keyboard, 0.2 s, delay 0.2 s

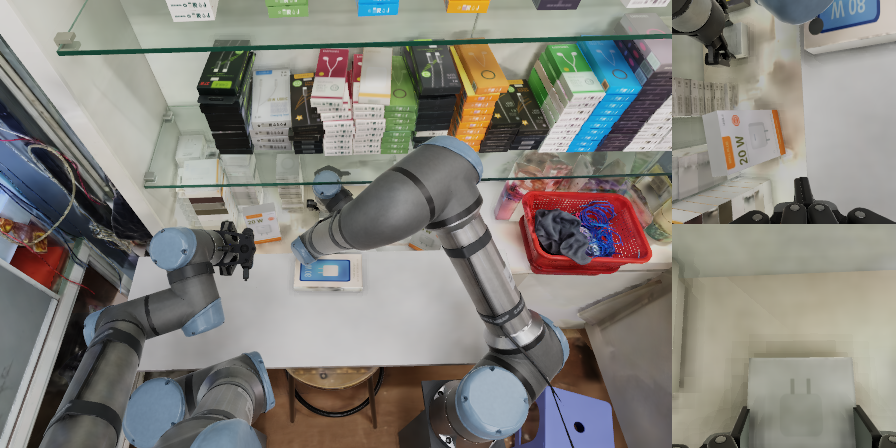R -33 1104 770, 0 93 38, 100 0 -1, 68. L -252 864 488, 13 87 48, -2 49 -87, 0. Camera 1127, -1 84 54, 100 1 0

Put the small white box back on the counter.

R> x40
